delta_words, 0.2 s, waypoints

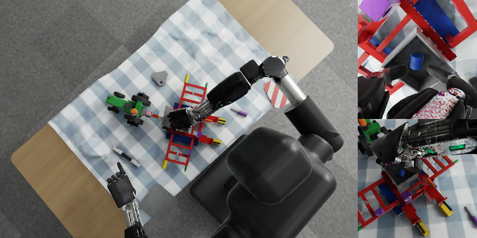R 11 1006 94, -8 99 12, -85 0 -52, 27, tips 17 26 145, -1 77 139, -2 40 81, -17 39 79, -33 39 78. L -216 960 -83, -24 71 66, -7 -69 72, 42, tips 6 21 147, 21 85 138, 14 40 79, 28 40 75, 44 41 72. Camera 1104, 0 99 10, 100 0 0

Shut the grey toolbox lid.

R right 2 up 14 away 6 cw 1 open 13t500499500i500501500m500500500 L open 6t500501500i500500500
